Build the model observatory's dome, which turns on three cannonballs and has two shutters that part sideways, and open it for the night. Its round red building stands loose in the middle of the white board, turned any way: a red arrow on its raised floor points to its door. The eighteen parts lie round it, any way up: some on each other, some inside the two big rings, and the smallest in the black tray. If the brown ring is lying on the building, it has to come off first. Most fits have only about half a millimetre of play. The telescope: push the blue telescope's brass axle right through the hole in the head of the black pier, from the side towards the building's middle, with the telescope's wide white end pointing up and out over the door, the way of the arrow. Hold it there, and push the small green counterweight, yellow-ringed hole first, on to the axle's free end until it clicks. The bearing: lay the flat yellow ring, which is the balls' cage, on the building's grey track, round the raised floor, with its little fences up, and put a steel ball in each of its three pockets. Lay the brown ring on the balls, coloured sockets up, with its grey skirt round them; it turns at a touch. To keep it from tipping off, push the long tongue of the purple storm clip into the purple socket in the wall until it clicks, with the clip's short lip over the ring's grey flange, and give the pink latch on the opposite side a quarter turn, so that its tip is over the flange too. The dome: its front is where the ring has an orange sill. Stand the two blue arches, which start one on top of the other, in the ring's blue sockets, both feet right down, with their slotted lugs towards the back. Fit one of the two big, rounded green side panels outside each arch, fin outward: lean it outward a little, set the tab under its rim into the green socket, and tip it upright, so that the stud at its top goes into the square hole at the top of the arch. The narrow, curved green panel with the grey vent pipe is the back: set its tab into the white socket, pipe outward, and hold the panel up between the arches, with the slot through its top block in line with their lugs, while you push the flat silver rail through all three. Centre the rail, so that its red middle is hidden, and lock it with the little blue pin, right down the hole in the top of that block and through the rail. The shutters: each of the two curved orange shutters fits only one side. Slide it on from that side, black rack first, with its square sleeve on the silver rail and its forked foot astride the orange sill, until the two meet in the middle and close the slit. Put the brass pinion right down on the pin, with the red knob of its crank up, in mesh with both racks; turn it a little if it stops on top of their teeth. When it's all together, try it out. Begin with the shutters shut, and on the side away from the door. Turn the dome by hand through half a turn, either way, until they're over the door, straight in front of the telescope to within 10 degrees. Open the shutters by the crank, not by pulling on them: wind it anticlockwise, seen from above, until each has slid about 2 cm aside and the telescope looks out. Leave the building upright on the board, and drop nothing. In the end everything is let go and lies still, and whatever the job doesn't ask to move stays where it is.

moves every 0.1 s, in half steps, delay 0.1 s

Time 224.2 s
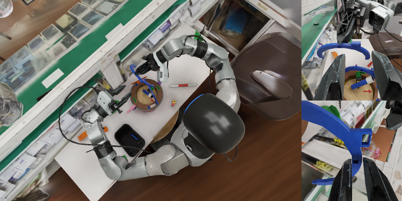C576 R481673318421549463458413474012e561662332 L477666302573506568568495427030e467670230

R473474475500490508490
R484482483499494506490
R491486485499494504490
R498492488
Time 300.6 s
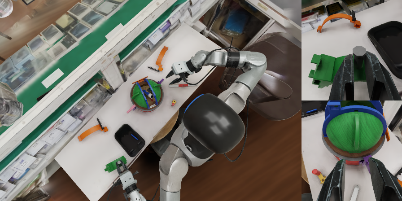C576 R518698320428563470461500592027e594655322 L460716233451526583587520545011e508671189

R594576511517518460500
R594572513512520469500
R596568514509524474500
R589556516505524483500
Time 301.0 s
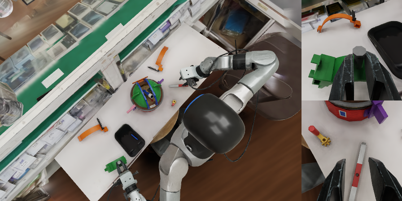C576 R536712322443581485473499596027e596646318 L460716233451526583587520545011e508671189

R581546519504524487500
R570538517500524492500
R566534514498522492500
R553528510499518494500
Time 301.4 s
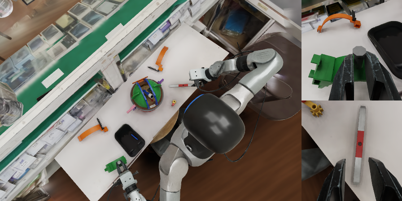C576 R548719325447585494487499599027e595641317 L460716233451526583587520545011e508671189

R546524505499514494500
R533516500497508494500
R522512496497504496500
R515510495
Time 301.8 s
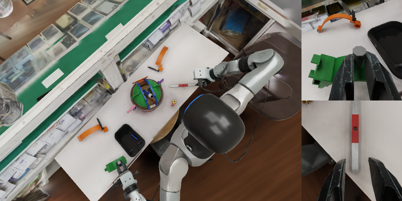C576 R553722327448585498494499600027e596641317 L460716233451526583587520545011e508671189

R515510493
R517508493497502494500
R515508493497502494500
R511506496
